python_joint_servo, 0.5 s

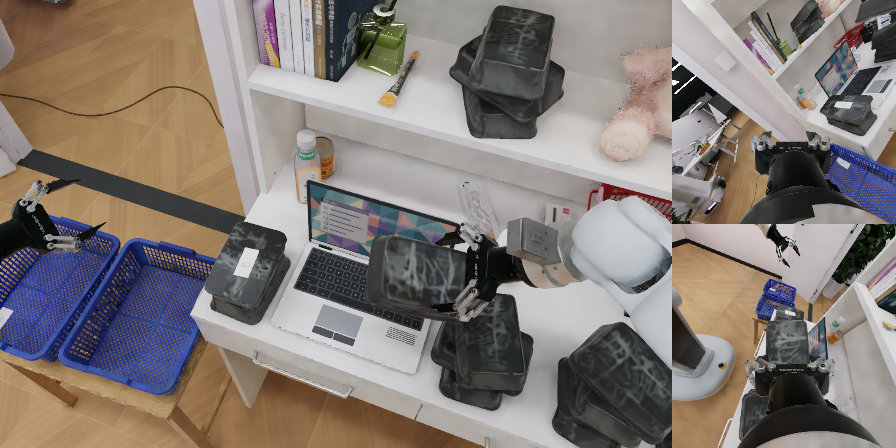R joints 33 38 -73 96 43 -14 -53, 508 -88 288, 13 63 -77, 96 12 26, 97. L joints 108 -34 -75 -99 -18 -4 40, 499 503 273, 88 -30 -38, -48 -61 -63, 82. Camera 87 -55 1003, 55 16 -82, 27 -96 0
right.servo_j([0.568, 0.655, -1.267, 1.673, 0.750, -0.248, -0.927])
right.gripper.move(0.097)
left.servo_j([1.884, -0.593, -1.310, -1.725, -0.309, -0.069, 0.699])
left.gripper.move(0.082)

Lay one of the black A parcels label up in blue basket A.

right.servo_j([0.534, 0.648, -1.208, 1.768, 0.814, -0.250, -0.778])
right.gripper.move(0.056)
left.servo_j([1.826, -0.591, -1.230, -1.679, -0.363, -0.133, 0.679])
